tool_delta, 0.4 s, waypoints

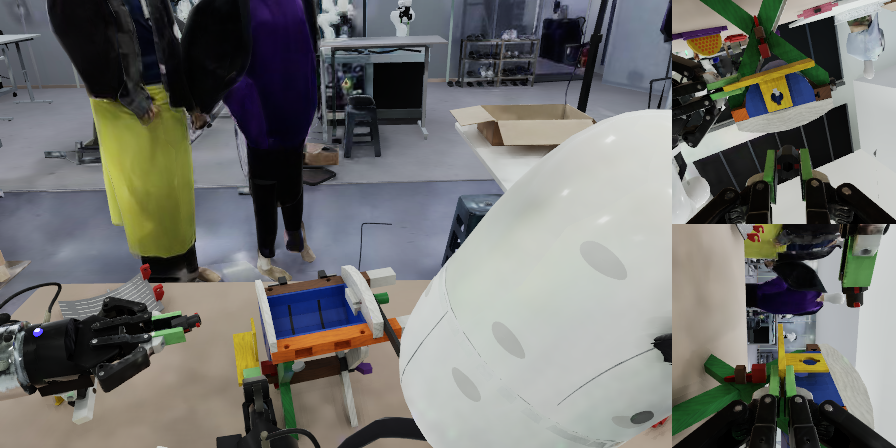R -116 460 492, -26 0 97, 1 -100 1, 6. L -214 394 516, 96 0 29, -28 -21 93, 22. Camera 567, -1 44 90, 100 2 0

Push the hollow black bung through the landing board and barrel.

R496492500499500500494 L508498506496502527478
